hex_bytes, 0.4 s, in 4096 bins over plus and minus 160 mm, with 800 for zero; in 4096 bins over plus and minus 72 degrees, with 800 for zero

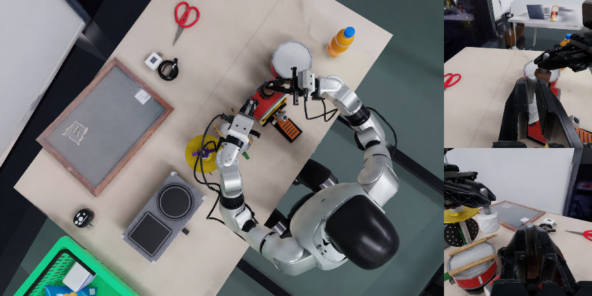R 128 979 268, -100 0 3, 3 0 100, 8. L 75 957 213, 39 17 91, 92 0 -40, 9. Camera 1194, 0 100 10, 100 0 0

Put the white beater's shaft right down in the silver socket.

6EF80E80C800800800FFF800800800800800800FFF
